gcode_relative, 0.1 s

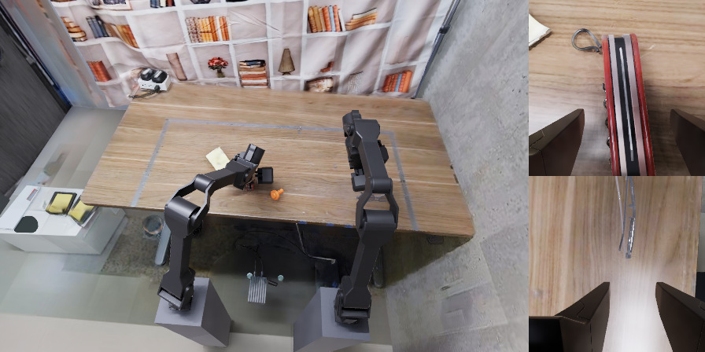R 400 -297 174, 9 -36 -93, -100 -6 -7, 30. L 451 86 42, 55 -1 -84, 6 -100 5, 56. Camera -168 -2 945, 57 3 -82, 7 -100 1

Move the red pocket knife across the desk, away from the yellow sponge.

T1 G91 G1 X0.0 Y0.0 Z0.0 A0.0 B0.0 C0.0 S30.0
T2 G91 G1 X2.3 Y0.0 Z-3.7 A0.0 B0.0 C0.0 S57.3
